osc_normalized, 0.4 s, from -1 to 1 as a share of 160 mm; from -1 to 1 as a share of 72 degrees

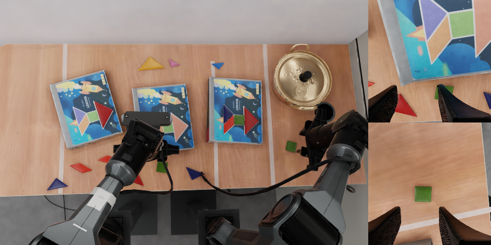R 243 -377 77, -2 1 -100, -97 23 2, 44. L 212 48 58, -4 1 -100, 0 -100 -1, 48. Camera 146 5 853, 19 -7 -98, 1 -100 7

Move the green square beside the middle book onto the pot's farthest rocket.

[0.000, 0.000, 0.000, 0.000, 0.000, 0.000, 0.11, -0.126, -0.138, -0.180, 0.006, -0.005, -0.077, 0.05]
